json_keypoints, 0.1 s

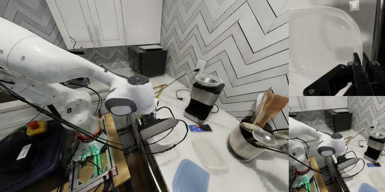R 314 -239 49, 17 -3 -98, -97 14 -18, 8. Camera 149 -485 508, 37 73 -58, 89 -46 -2
{"arm": {"points": [293.1, -235.8, 166.7, 327.9, -241.4, 51.1, 300.1, -237.5, 46.1]}}

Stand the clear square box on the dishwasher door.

{"arm": {"points": [293.1, -239.3, 161.0, 326.7, -243.6, 45.4, 306.9, -241.3, 41.3]}}
